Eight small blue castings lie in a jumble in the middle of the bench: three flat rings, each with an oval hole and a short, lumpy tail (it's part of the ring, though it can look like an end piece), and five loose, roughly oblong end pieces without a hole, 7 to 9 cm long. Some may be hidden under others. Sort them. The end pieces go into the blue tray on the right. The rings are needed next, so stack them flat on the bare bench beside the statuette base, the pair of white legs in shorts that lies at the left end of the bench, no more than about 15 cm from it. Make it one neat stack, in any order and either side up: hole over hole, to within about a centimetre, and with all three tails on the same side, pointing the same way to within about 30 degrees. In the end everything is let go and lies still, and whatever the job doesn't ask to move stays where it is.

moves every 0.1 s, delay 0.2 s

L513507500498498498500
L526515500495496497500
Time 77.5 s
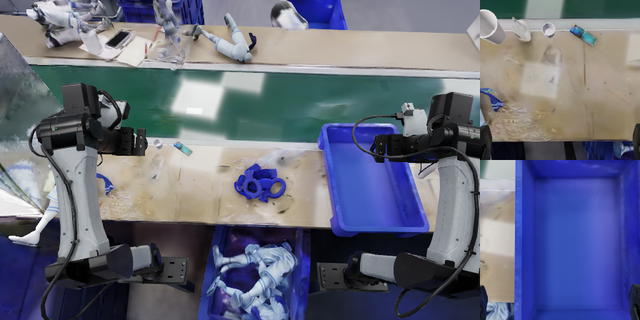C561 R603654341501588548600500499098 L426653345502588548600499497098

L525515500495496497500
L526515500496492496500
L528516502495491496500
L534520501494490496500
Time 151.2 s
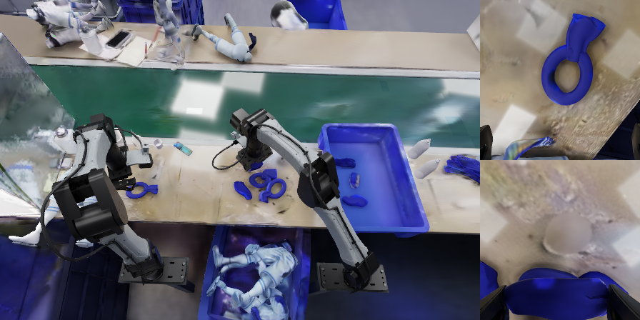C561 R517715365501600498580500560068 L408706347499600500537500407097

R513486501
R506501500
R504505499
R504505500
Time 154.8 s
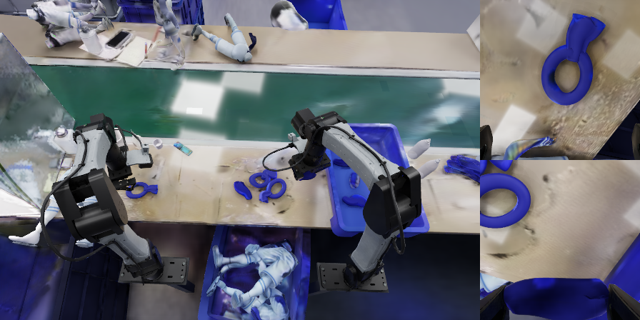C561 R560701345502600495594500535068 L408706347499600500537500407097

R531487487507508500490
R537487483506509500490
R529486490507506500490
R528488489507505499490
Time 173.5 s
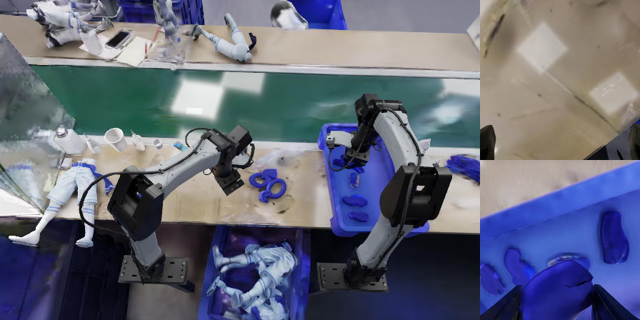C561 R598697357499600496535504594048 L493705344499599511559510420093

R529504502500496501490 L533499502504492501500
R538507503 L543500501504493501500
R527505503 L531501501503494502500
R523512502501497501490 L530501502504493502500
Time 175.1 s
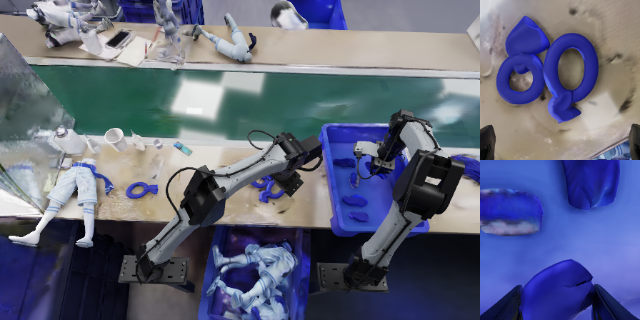C561 R624721362499600500532500595048 L535706343497598517572514432093

R496522492497500502490 L513509500503497502500
R496515491497500502490 L508510502503497502500
R496511492 L503512502502498503500
R496509492 L501513503502498503500
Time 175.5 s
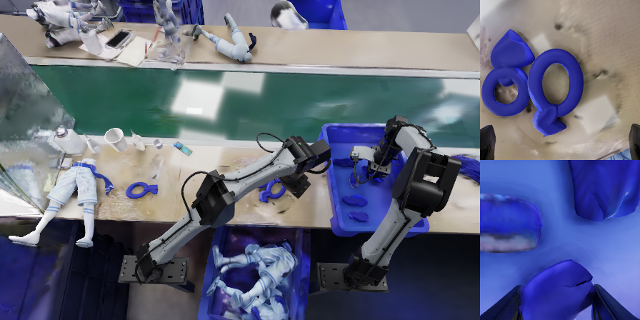C561 R624726361499600498532502595048 L540709343497598518574514434093

R496508493 L500514503502499504500
R496508492 L499515503502499504500
R496508492 L499515503501499504500
R497506494 L498512503501499504500
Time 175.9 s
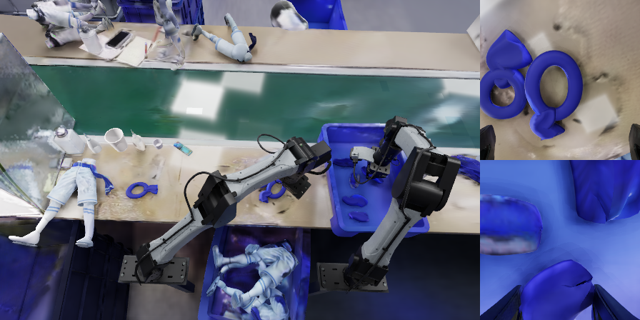C561 R624727361499600498532502595048 L540711343495598517574515434093

R498503497 L499511503502499503500
L500508503502499502500
L498507502502499503500
L498506502502499503500
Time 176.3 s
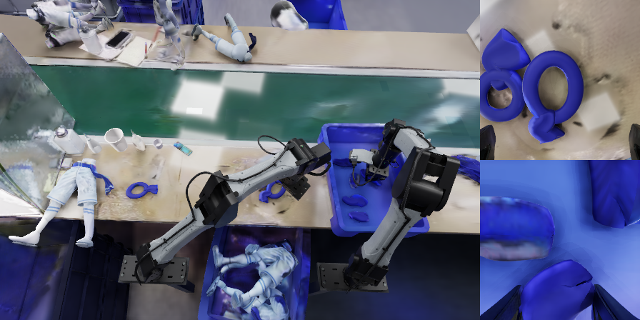C561 R623728359498600496532504595048 L540712343494598517574515434093

L498506502502499503500
L499506502
L500505501
L501502501
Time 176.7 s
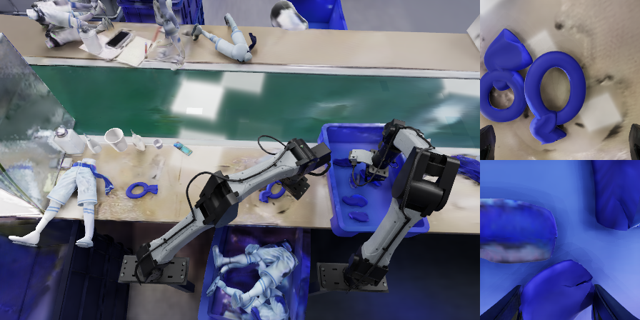C561 R623728359497600496532504595048 L539714344493598518574517435093

L502499500
L502498499
L502499499
hold
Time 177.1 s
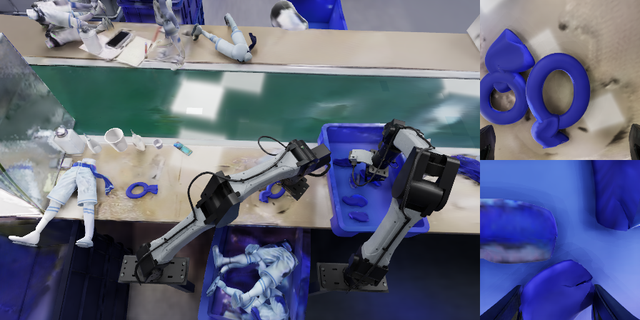C561 R623728359497600496532504595048 L539714344492598519574518436093

hold
hold
hold
hold
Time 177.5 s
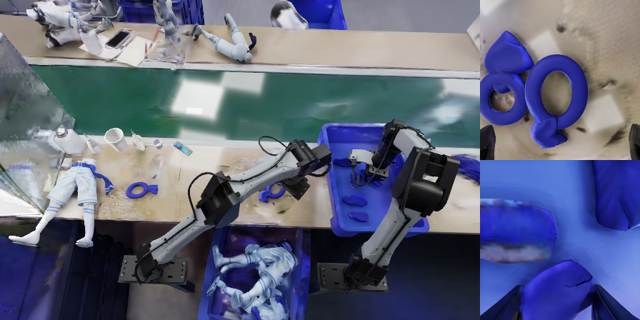C561 R623728359497600496532504595048 L540714344492598519574518435093

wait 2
R500499500500500500524 L499503500
R500499500501500500524 L498506500
R500499500501500500520 L495509500
R500499500 L494510500499500502500
R501483504 L494505501
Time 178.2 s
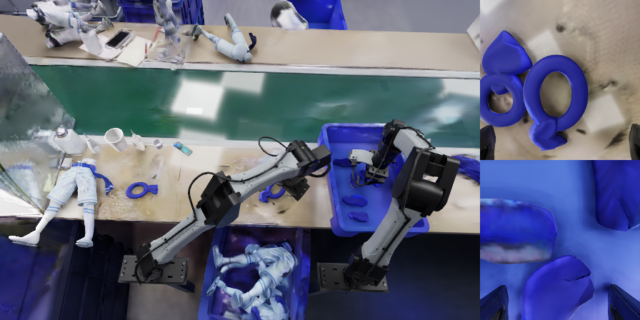C561 R623729359497600496532504595070 L539717344491598518574519435093

R502468507 L495504503
R504469510 L494502502
R506461515505500497500 L494498503499500500500
R504455509504500498500 L495495503
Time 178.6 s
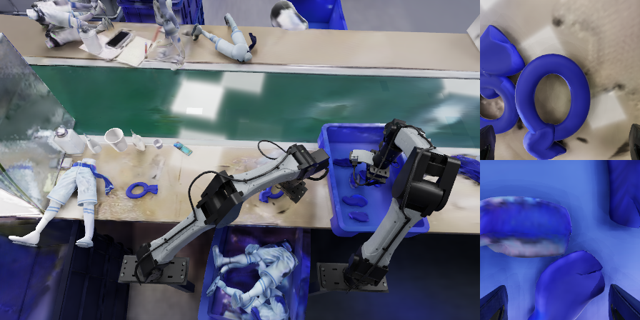C561 R623725359496600494532507595070 L538721343489598517573520435093

R504446510505500497500 L496496503
R505455512507500496500 L497496502
R505454511507500496500 L496497503
R503455507505500497500 L496496503
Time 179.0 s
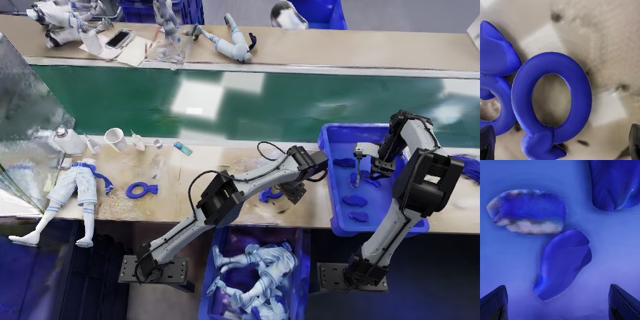C561 R623714359496600494532507594070 L538722343488598517573520435093

R503454507505500497500 L495497503
R504457508506500496500 L496494503
R503464507506500496500 L497490504
R503474506505500497500 L496494505
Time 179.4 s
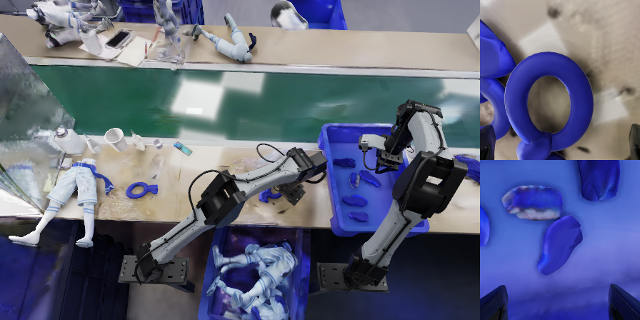C561 R624704360496600494532507594070 L538725343487598516573520435093

R502480505504500497500 L496497506
R502484504504500497500 L495497506
R502486504504500497500 L496494507
R502486503504500497500 L496494507
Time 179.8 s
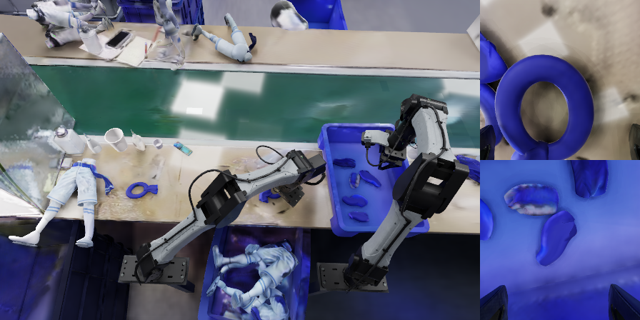C561 R624701360497600495532506595070 L537728343487598516573520434093

R501486503503500497500 L495495508
R502487503503500497500 L494498508
R501490502502500498500 L494499508
R500495501 L493499507
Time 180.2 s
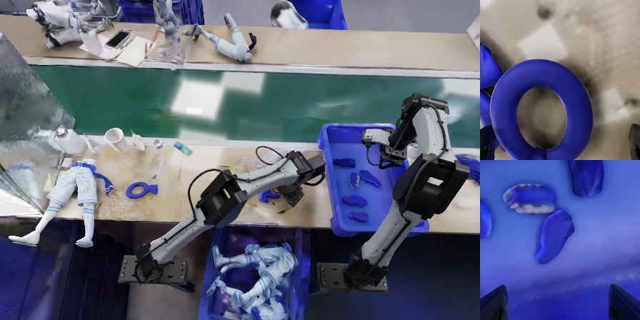C561 R624699361498600497532503595070 L538729343489598517572520434093

L493499507
L493499507
L493499507
L493499507
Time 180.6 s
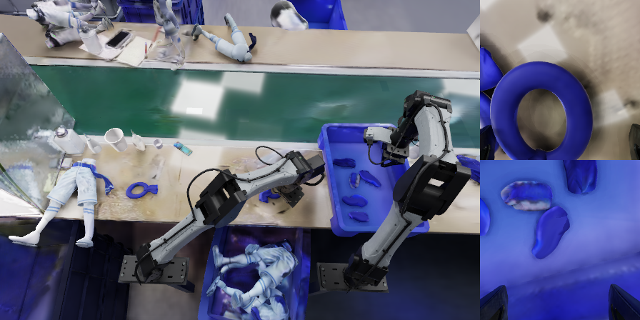C561 R625697361499600498532502595070 L538729343489598517572520433093

L493498506
L494498505
L494498504
L495498504
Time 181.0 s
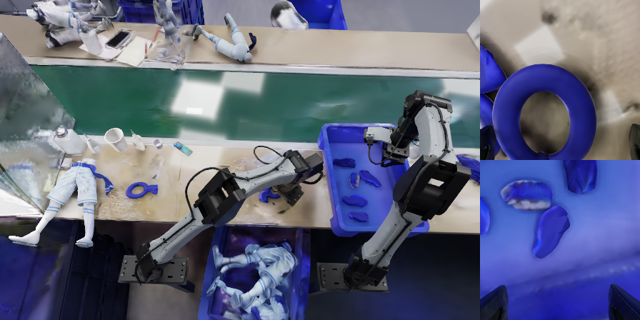C561 R625697361499600498532502595070 L538729344491598516573517434093

L496498503
L498498502
L499498501
L499498501
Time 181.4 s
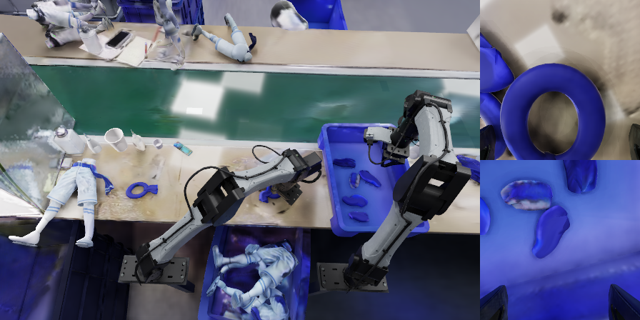C561 R625697361499600498532502595070 L536729345490598516574518435093

L499498501
hold
hold
hold
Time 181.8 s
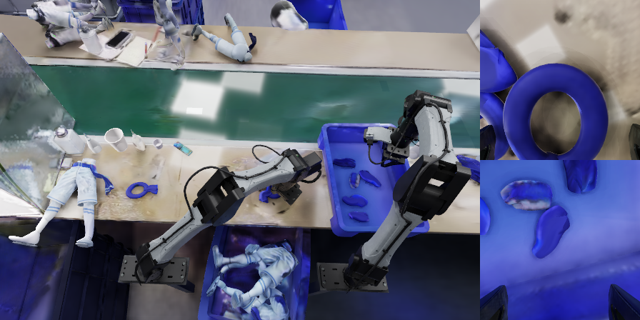C561 R625697361499600498532502595070 L536729345490598516573519435093

hold
L501499499500500500460
L501499499500500500460
L503499498499500499460
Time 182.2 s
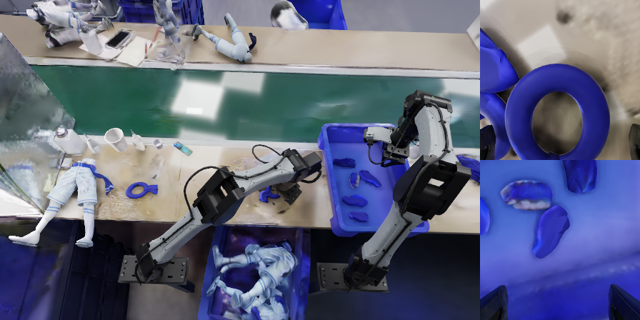C561 R625697361499600498532502595070 L536729346489598517573520435071

L504499497499500499460
L504499497499500499460
L504499498499500499460
L506493498
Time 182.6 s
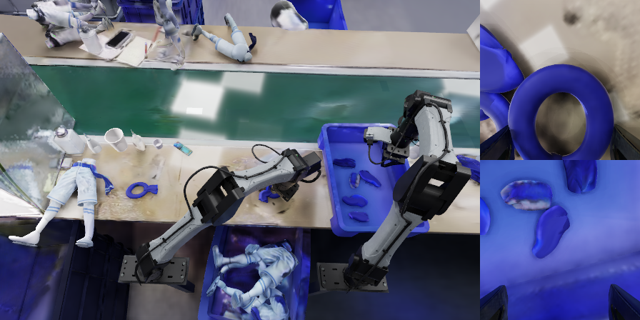C561 R625697361499600498532502595070 L535729346489598518573520435067

L508488499
L506480499
L501477497
L491471497
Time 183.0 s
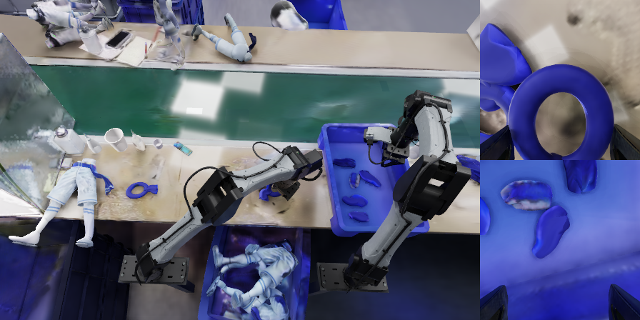C561 R625697361499600498532502595070 L536723346489598518573520435067

L486460500
L491464502501500496490
L496470503501500495490
L499484500500501497490
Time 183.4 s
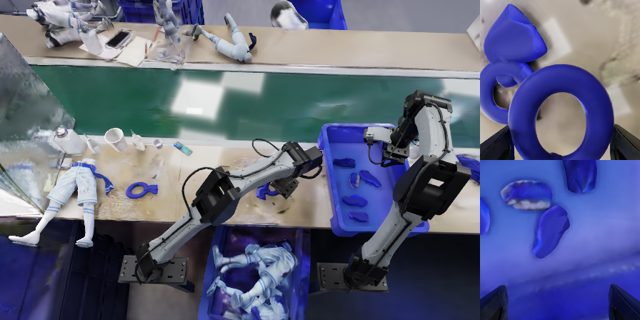C561 R625697361499600498532502595070 L532716346487598517573521435067

L499495497
L500497497
L500497497
L500497498
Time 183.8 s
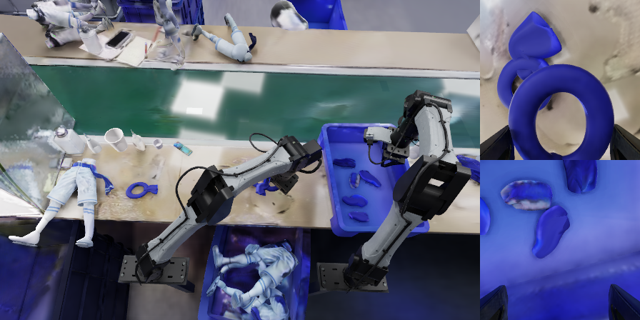C561 R625697361499600498532502595070 L532713346489598518573520435067

L499497498
L499497498
L499497499
L501497500
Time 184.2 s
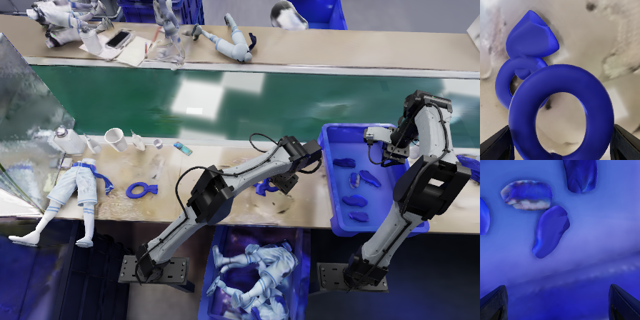C561 R625697361499600498532502595070 L532713345489598517573519434067

hold
hold
hold
L501499501502481496490
